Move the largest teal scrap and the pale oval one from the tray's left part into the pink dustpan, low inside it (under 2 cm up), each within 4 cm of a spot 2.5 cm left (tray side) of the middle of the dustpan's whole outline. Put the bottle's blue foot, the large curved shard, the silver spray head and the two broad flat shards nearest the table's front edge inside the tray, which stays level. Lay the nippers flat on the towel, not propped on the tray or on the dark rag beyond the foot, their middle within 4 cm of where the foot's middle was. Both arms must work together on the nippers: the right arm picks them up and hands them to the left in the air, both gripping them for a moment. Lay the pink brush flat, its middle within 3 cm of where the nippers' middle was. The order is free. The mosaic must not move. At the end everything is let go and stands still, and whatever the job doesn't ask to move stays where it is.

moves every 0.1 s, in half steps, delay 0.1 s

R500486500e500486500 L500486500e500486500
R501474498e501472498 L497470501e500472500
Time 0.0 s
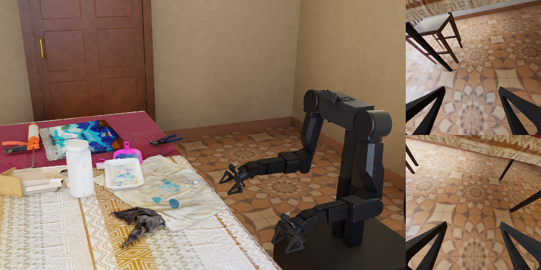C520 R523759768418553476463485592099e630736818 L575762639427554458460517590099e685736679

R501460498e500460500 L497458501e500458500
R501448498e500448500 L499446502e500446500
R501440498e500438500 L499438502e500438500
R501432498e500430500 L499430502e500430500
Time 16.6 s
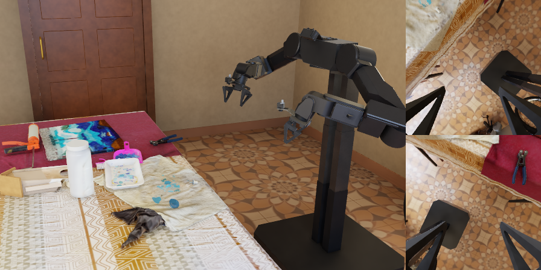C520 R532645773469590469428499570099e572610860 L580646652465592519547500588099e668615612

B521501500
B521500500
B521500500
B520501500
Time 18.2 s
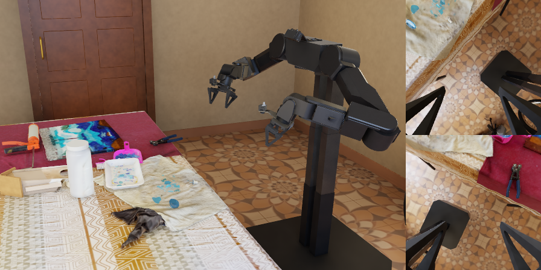C520 R513645765469590469428499570099e553610853 L561646645465592519547500588099e649615604

B520500500
B521500500
B521501500
B521501500
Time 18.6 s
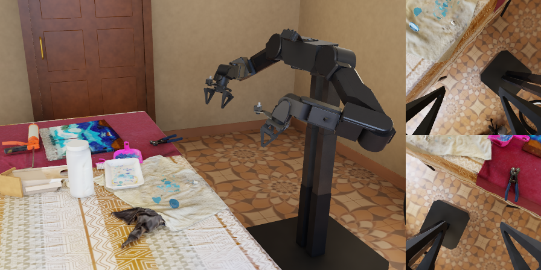C520 R508645763469590469428499570099e548610851 L556646643465592519547500588099e645615602

B520501500
B520501500
B520501500
B520501500
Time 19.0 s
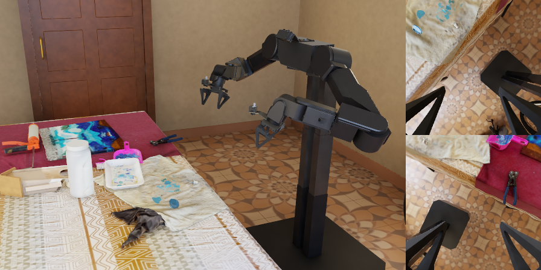C520 R504645761469590469428499570099e544610849 L552646641465592519547500588099e640615601

B520500500
B520500500
B520501500
B520501500
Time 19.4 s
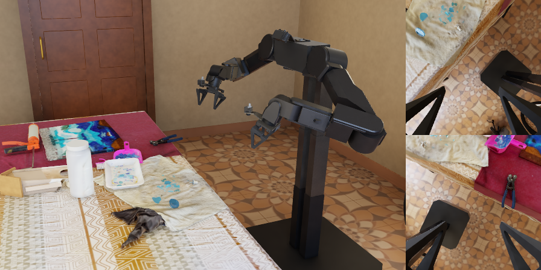C520 R499645760469590469428499570099e539610847 L547646639465592519547500588099e636615599

B520501500
B520501500
B520501500
B520501500
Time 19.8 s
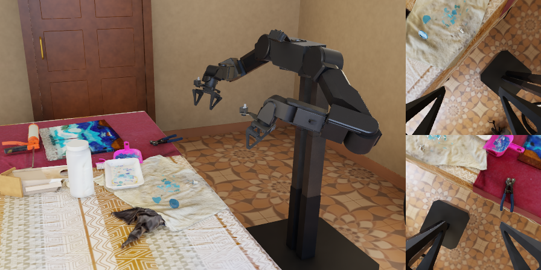C520 R494645757469590469428499570099e534610845 L542646637465592519547500588099e631615597

B520500500
B520500500
B520501500
B520501500
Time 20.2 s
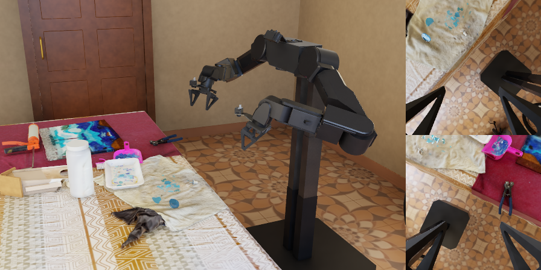C520 R490645756469590469428499570099e530610844 L538646636465592519547500588099e627615595

B521501500
B521501500
B521501500
B520501500
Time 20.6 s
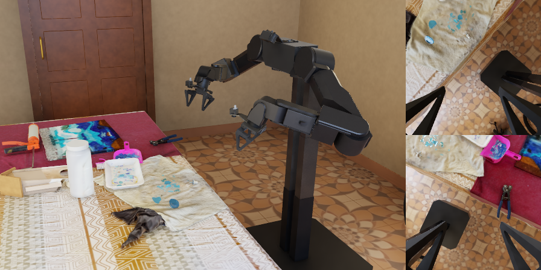C520 R485645754469590469428499570099e525610842 L533646634465592519547500588099e622615593

B520501500
B520500500
B520500500
B520500500
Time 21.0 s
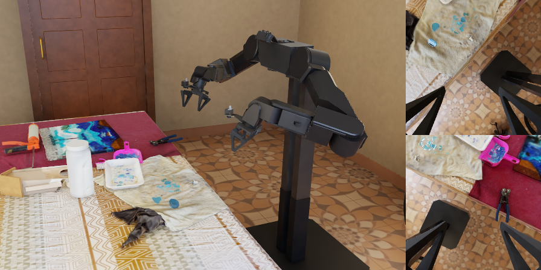C520 R480645752469590469428499570099e520610840 L528646632465592519547500588099e617615591

B520501500
B520501500
B520501500
B520501500
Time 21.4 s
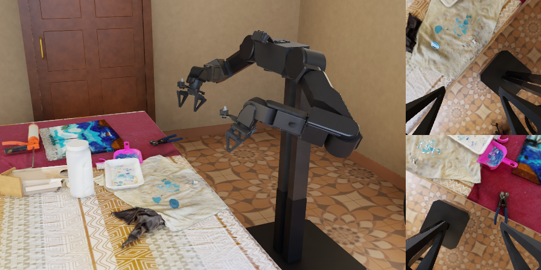C520 R476645750469590469428499570099e516610838 L524646630465592519547500588099e613615590

B520501500
B520501500
B520501500
B520501500
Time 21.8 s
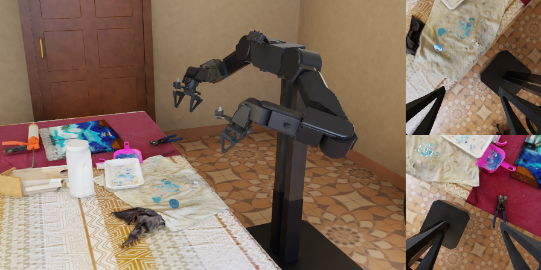C520 R472645748469590469428499570099e511610836 L519646628465592519547500588099e608615588

B520500500
B520500500
B520500500
B521501500
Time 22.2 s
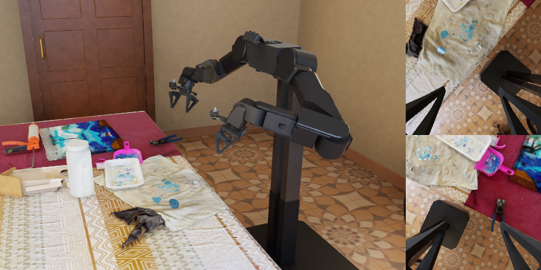C520 R467645747469590469428499570099e507610834 L515646626465592519547500588099e603615586

B521501500
B521501500
B520501500
B520501500
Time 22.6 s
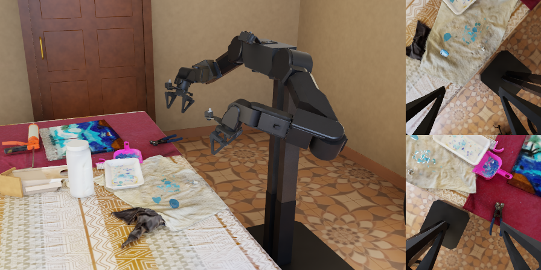C520 R462645745469590469428499570099e502610832 L510646624465592519547500588099e599615584

B520501500
B520501500
B520501500
B520501500
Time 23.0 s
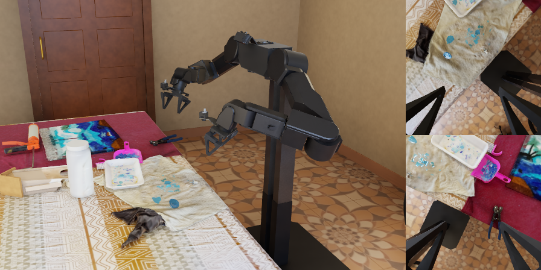C520 R457645743469590469428499570099e497610830 L505646622465592519547500588099e593615582

B520501500
B520500500
B520500500
B520501500
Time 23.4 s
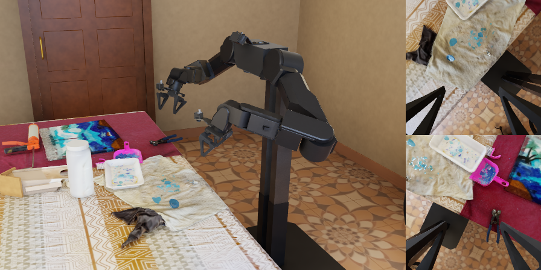C520 R452645741469590469428499570099e492610828 L500646620465592519547500588099e589615580

B520501500
B520501500
B520501500
B520501500
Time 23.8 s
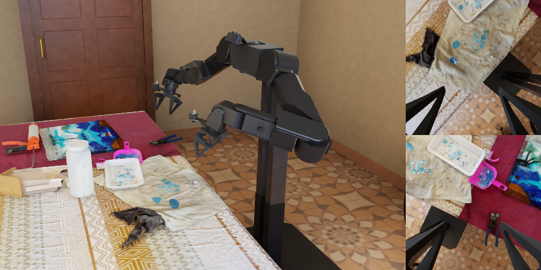C520 R448645739469590469428499570099e488610827 L496646619465592519547500588099e584615578

B520500500
B520501500
B520501500
B521501500
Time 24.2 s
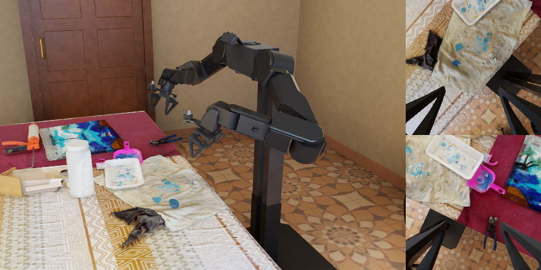C520 R444645737469590469428499570099e484610825 L492646617465592519547500588099e580615577

B521501500
B521501500
B520500500
B520500500
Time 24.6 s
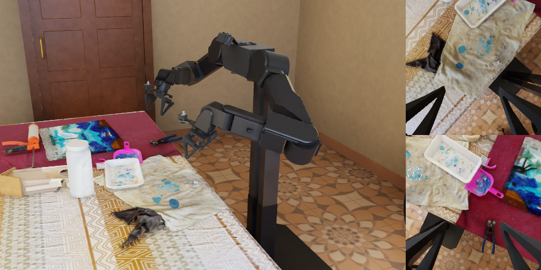C520 R438645735469590469428499570099e478610823 L486646615465592519547500588099e575615575

B520501500
B520501500
B520501500
B520501500
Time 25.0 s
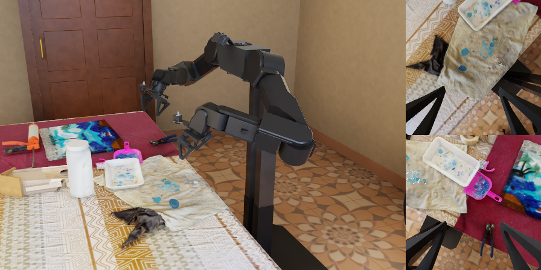C520 R434645733469590469428499570099e474610821 L482646613465592519547500588099e570615573

B520501500
B520501500
B520501500
B520501500
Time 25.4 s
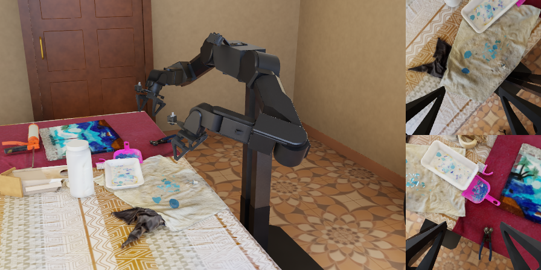C520 R430645732469590469428499570099e470610819 L478646611465592519547500588099e566615571

B520500500
B520500500
B520500500
B520501500
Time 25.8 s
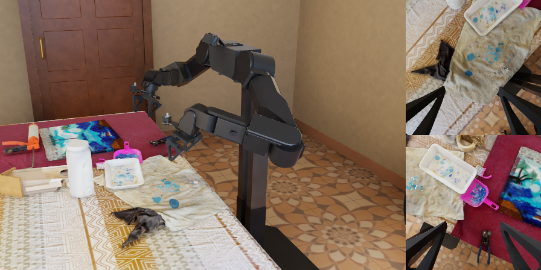C520 R425645730469590469428499570099e465610817 L473646609465592519547500588099e561615569

B520501500
B516501500
B511501500
B506500500
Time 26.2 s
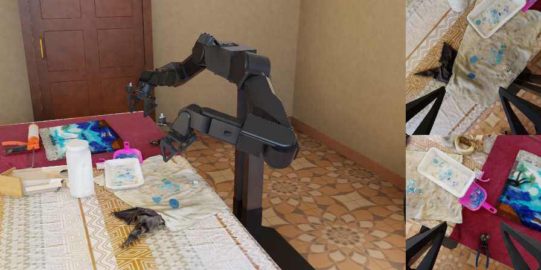C520 R421645728469590469428499570099e461610816 L469646608465592519547500588099e558615568

hold
hold
hold
hold
R498504471505490498460
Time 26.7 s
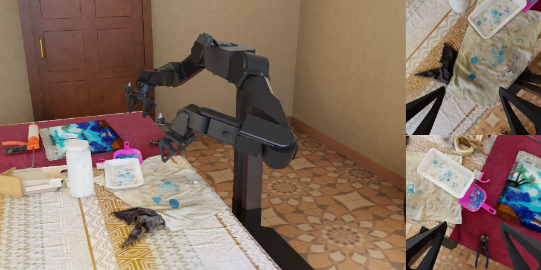C520 R420645728469590469428499570099e459611814 L468646607465592519547500588099e556615567

R495510442508480497460
R487506439498486499460
R488516442501488496473e447508455
R490520438508482497489e433498446
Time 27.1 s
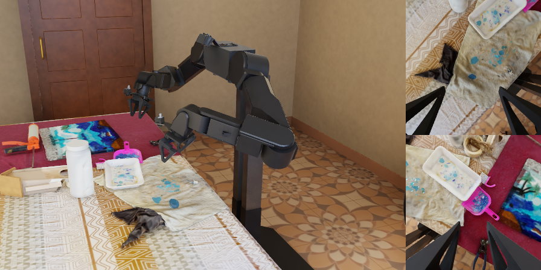C520 R421647719474592470420497560039e451615807 L468646607465592519547500588099e556615567

R483514429509478499500
R490520421506478496500
R490524416507478494500
R485518423508480497500e435492425
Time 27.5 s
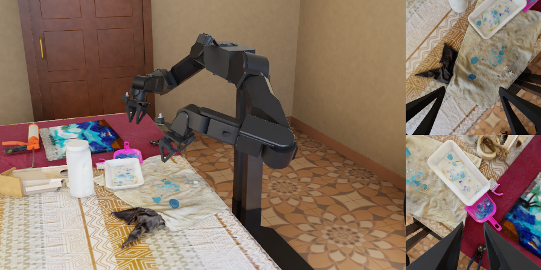C520 R419650706480594473411494545037e440616796 L468646608465592519547500588099e556615567

R483520422508480497500e432480426
R483520429512478498500
R490526423508480497500
R493528420509478495500e449488416
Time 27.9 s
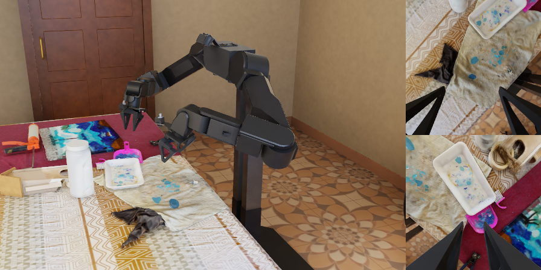C520 R417653694484596476406493532037e431614784 L468646607465592519547500588099e556615567

R490526423510478495500e447472415
R481520428511480500500
R489526425510480497500
R492534422510478495500e463474408
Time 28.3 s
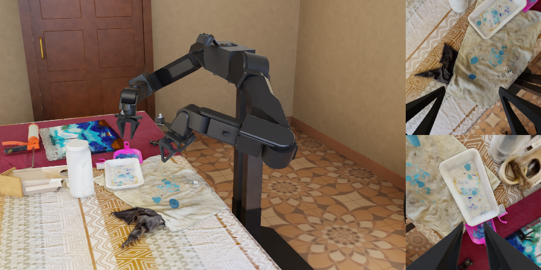C520 R416659680490598481401493513037e422611768 L468646607465592519547500588099e556615567

R490530423510480497500e462460406
R478526431512480503500
R487534430512480498500
R491540430512482498500
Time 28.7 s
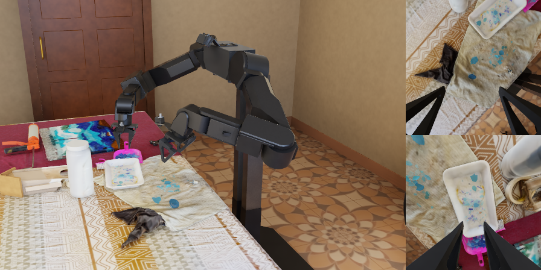C520 R415665668494599486400494498037e417607753 L468646607465592519547500588099e556615567

R491540430510480497500e486468400
R486540432510480497500e489462397
R475538443513480505500
R484550447510482502500
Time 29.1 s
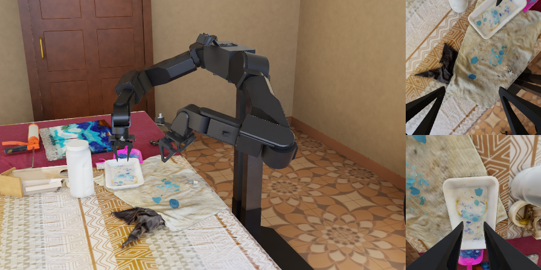C520 R414674655499600491402497479037e415604734 L468646607465592519547500588099e556615567

R492556456511484500500
R490548464511488500500
R492538471508490501500
R495534481506494500500
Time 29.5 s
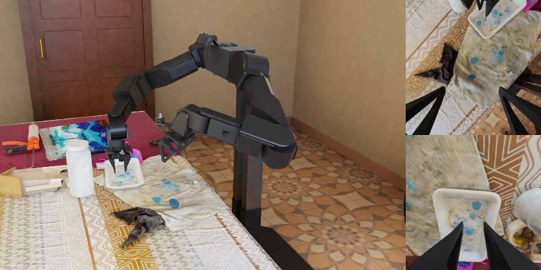C520 R413682649500600496405499469037e417604723 L468646607465592519547500588099e556615567

R499530487e510500463
R502528490504498501500
R506522491
R506516485
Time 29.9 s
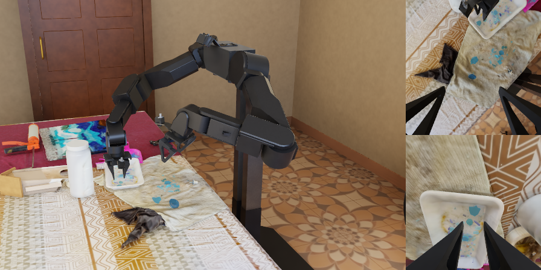C520 R411688648499600499406499467037e418605718 L468646607465592519547500588099e556615567

R508518486501496498500
R511520489
R510524491503498499500
R514518491
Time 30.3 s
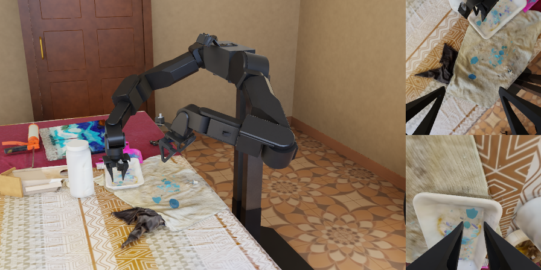C520 R410690648500600499406499465037e419605716 L468646607465592519547500588099e556615567

R514512491
R515508489
R515508489
R515508489
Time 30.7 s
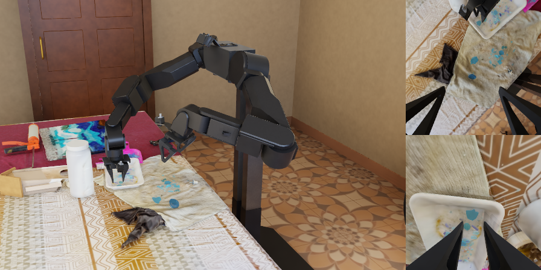C520 R411691647500600499406500465037e419606715 L468646607465592519547500588099e556615567

R512504492
R503502497
hold
hold
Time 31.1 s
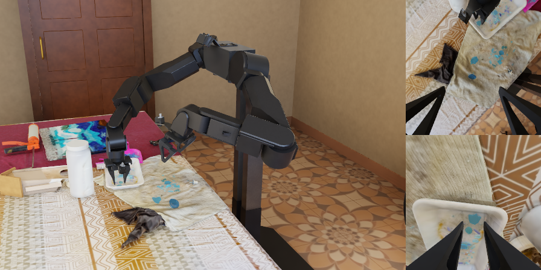C520 R412692646500600499406500465037e420606714 L468646607465592519547500588099e556615567

hold
hold
hold
hold
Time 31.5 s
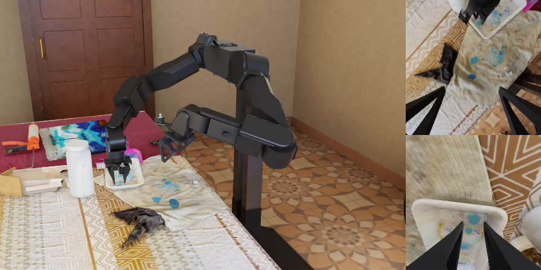C520 R412692646500600499406500465037e420607714 L468646607465592519547500588099e556615567

hold
R500500500
R499504497
R501508498
R500508500
R500508500
R497508501
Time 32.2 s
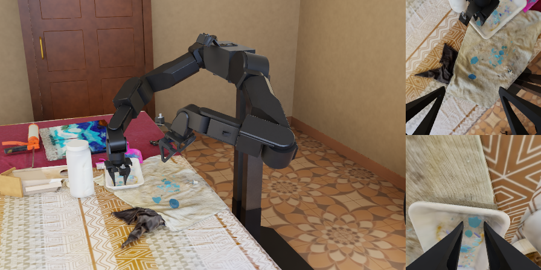C520 R412693646500600499407500464037e421607713 L468646607465592519547500588099e556615567

R498508499
R500510500
R500506500
hold
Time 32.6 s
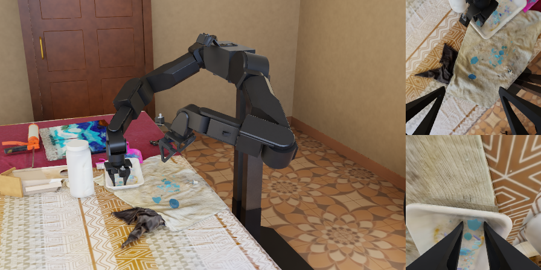C520 R412695646500600499407500464037e421608712 L468646608465592519547500588099e556615567

R499504502
R499504502
R499504502
R501504503
R499504502
R499504502
R499504502
R499504502
R501504503
R499504502
hold
R499498502
R499494502
R501494503500500500495
R499494502500500500495
R499494502500500500495
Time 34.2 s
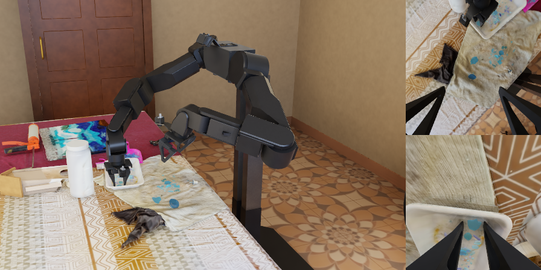C520 R412695646500600499407500464033e421608712 L468646608465592519547500588099e556615567

R499496502500500500495
R499494502500500500495
R500494500500500500495
R499494502500500500495
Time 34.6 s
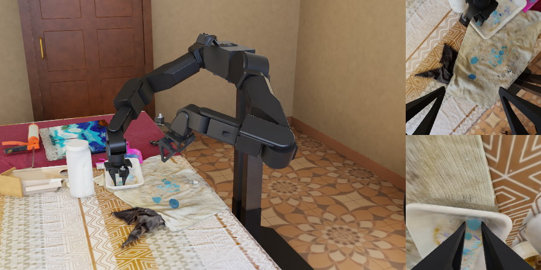C520 R412695646500600500407500464027e421608712 L468646608465592519547500588099e556615567

R500494500500500500495
R500496500498500499495
R500496500498500499495
R500496500500500500495
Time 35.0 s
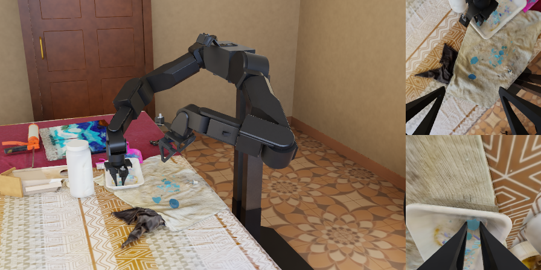C520 R412695646500600500407500464021e421608712 L468646608465592519547500588099e556615567

R498496499500500500495
R498496499500500500495
R498496499500500500495
R498496499500500500509
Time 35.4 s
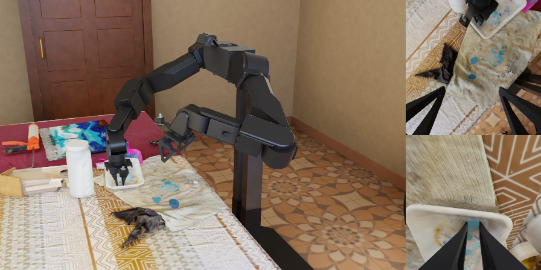C520 R413695646501600500407500464020e421608712 L468646608465592519547500588099e556615567

hold
R498496499
R497496501
R497498501
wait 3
R498498499
R498496499
R497498501
hold
hold
R498482499
R498468499
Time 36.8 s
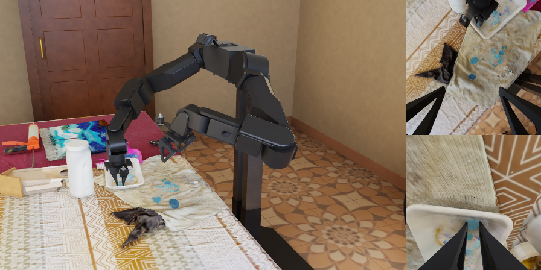C520 R413694646501600501407501464020e421607713 L468646608465592519547500588099e556615567

R498452521497492501500
R497444551497486501500
R494456575498486499500
R499468573496484499500
